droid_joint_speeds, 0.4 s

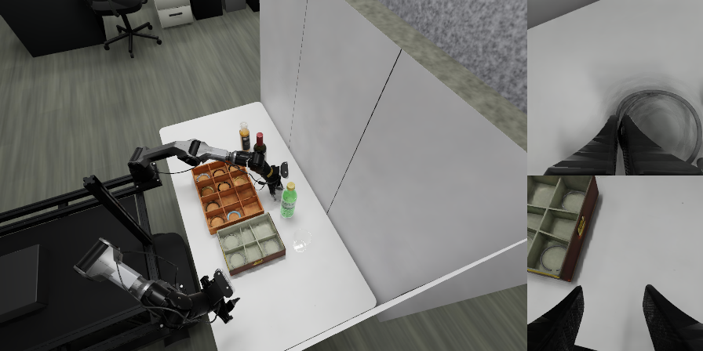R joints -51 57 -43 34 66 -76, 213 -376 206, 58 16 -79, 26 -96 -1, 50. L joints -31 152 -142 6 54 -8, 553 13 41, 42 -18 -89, -39 -92 0, 4. Camera 246 -579 1133, 20 52 -83, 93 -36 0

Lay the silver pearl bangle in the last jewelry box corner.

[0.00, 0.00, 0.00, 0.00, 0.00, 0.00, 0.49, 0.00, -0.01, 0.02, 0.00, -0.01, 0.00, 1.00]
